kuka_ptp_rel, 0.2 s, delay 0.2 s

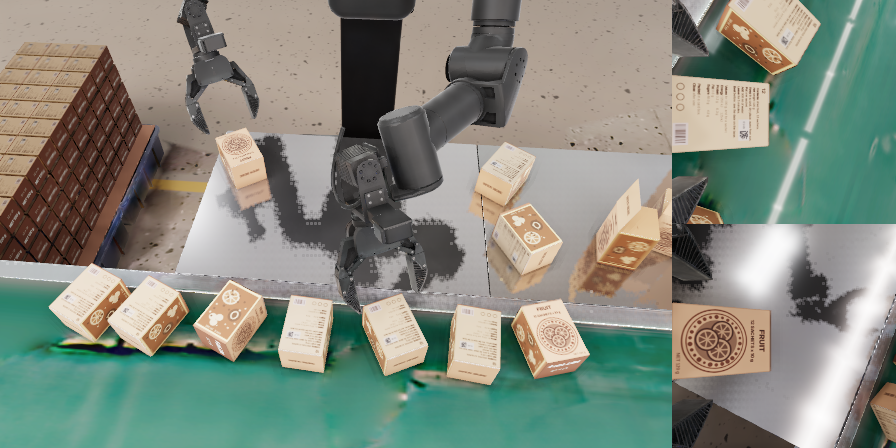R joints 66 -20 -28 -156 -4 46 38, 197 -286 93, 48 32 -82, 55 -83 0, 101. L joints -38 1 -34 -75 76 33 83, 589 72 94, 51 26 -82, 45 -89 0, 100. Camera 1001 39 859, -60 -7 -80, -10 99 -2

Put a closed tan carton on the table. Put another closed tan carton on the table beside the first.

R: PTP_REL {A1 -1.05, A2 -0.68, A3 2.38, A4 1.65, A5 0.82, A6 -0.49, A7 -1.38}
R: GRIP(99.1)
L: PTP_REL {A1 -0.25, A2 -0.01, A3 -0.51, A4 2.10, A5 -0.80, A6 -0.77, A7 -1.96}
L: GRIP(99.3)
